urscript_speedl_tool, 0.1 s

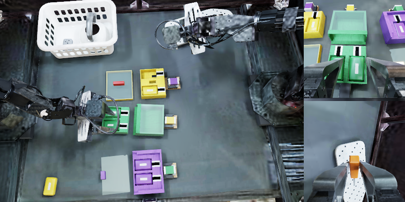R 103 704 516, -32 79 52, -20 -59 78, 16. L -131 772 212, 71 71 1, 0 2 -100, 41. Camera 831, 0 94 34, 100 0 0

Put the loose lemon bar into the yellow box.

speedl(in_tool([-0.045, 0.031, 0.074, 0.50, -0.82, -0.32]), a=5) # right
rq_move(254) # right
speedl(in_tool([0.038, 0.000, -0.069, 0.00, 0.00, 0.00]), a=5) # left
rq_move(85) # left
